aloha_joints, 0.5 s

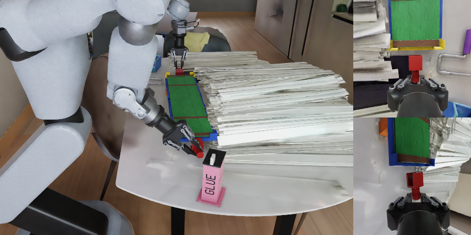R joints 50 62 -124 133 84 -38 55, 425 -159 58, 71 0 -70, 70 1 71, 23. L joints 108 25 -41 -77 -25 -6 56, 421 562 55, 0 -1 -100, -100 -2 0, 20. Camera 300 -928 604, 7 87 -48, 100 -7 1
[1.890, 0.432, -0.724, -1.342, -0.433, -0.100, 0.984, 0.22, 0.869, 1.074, -2.157, 2.318, 1.460, -0.663, 0.966, 0.25]

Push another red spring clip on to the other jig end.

[1.863, 0.434, -0.721, -1.412, -0.431, -0.038, 0.979, 0.07, 0.843, 1.209, -2.100, 2.294, 1.673, -0.597, 1.072, 0.05]
